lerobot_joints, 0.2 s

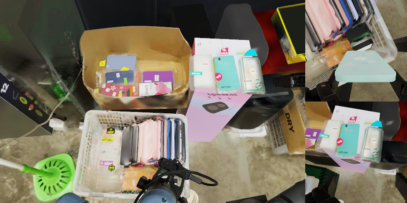R joints -73 -53 -111 -76 82 14, 370 -378 1185, 51 -1 -86, -1 -100 0, 88. L joints -129 -56 -130 -71 92 -3, 157 16 992, 19 -12 -97, -60 -80 -2, 76. Camera 110 58 1762, 40 -7 -91, -17 -98 0
{"right_j1.pos": -73.0, "right_j2.pos": -52.7, "right_j3.pos": -111.3, "right_j4.pos": -76.2, "right_j5.pos": 81.5, "right_j6.pos": 14.2, "right_grip.pos": 100, "left_j1.pos": -129.5, "left_j2.pos": -56.0, "left_j3.pos": -130.2, "left_j4.pos": -70.7, "left_j5.pos": 91.7, "left_j6.pos": -3.3, "left_grip.pos": 86}

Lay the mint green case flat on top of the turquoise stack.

{"right_j1.pos": -73.0, "right_j2.pos": -52.7, "right_j3.pos": -111.3, "right_j4.pos": -76.2, "right_j5.pos": 81.5, "right_j6.pos": 14.2, "right_grip.pos": 100, "left_j1.pos": -124.2, "left_j2.pos": -54.5, "left_j3.pos": -127.6, "left_j4.pos": -62.6, "left_j5.pos": 87.8, "left_j6.pos": -1.0, "left_grip.pos": 41}
